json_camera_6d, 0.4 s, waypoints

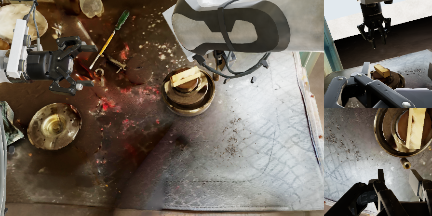R 134 -115 825, 12 48 87, -37 -79 49, 45. L -165 -105 819, 99 1 -13, -5 96 -27, 89. Camera 852, -10 -50 -86
{"right": {"position": [0.134, -0.115, 0.825], "rotation": [-0.923, 0.378, -0.077, -0.365, -0.793, 0.487], "gripper": 0.045}, "left": {"position": [-0.165, -0.105, 0.819], "rotation": [-0.119, -0.270, -0.955, -0.048, 0.963, -0.267], "gripper": 0.089}}

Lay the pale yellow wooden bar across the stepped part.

{"right": {"position": [0.178, -0.094, 0.782], "rotation": [-0.922, 0.373, -0.108, -0.374, -0.778, 0.505], "gripper": 0.045}, "left": {"position": [-0.165, -0.105, 0.819], "rotation": [-0.118, -0.270, -0.956, -0.048, 0.963, -0.266], "gripper": 0.089}}
